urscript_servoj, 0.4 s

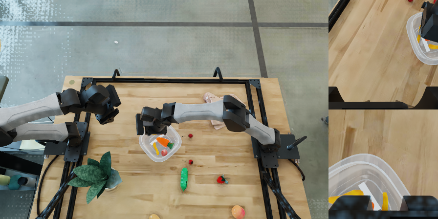R joints -10 139 115 -45 -6 -15, 56 52 30, -6 35 -93, 99 16 0, 10. L joints 30 54 43 -50 0 0, 90 280 140, 23 -45 -87, -89 -46 0, 45. Camera -279 6 1035, 42 2 -91, 3 -100 -1
servoj([-0.1818, 2.4332, 2.0116, -0.7937, -0.1022, -0.2567]) # right
rq_move(222) # right
servoj([0.5209, 0.9339, 0.7586, -0.8713, -0.0020, -0.0055]) # left
rq_move(101) # left

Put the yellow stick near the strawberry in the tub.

servoj([-0.1843, 2.4388, 2.0224, -0.8188, -0.0985, -0.2549]) # right
rq_move(255) # right
